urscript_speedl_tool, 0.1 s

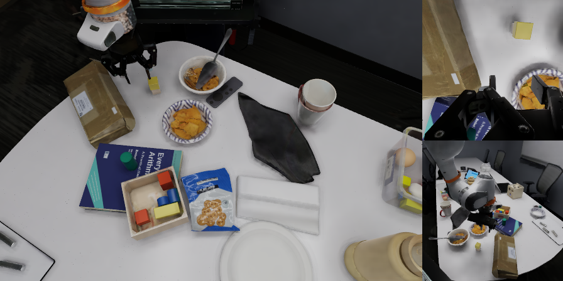R -203 580 488, 2 100 -3, 96 -1 29, 52. Camera 732, -1 89 45, 100 1 0

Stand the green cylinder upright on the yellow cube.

speedl(in_tool([-0.126, -0.054, -0.016, 0.03, 0.01, -0.01]), a=5)
rq_move(103)
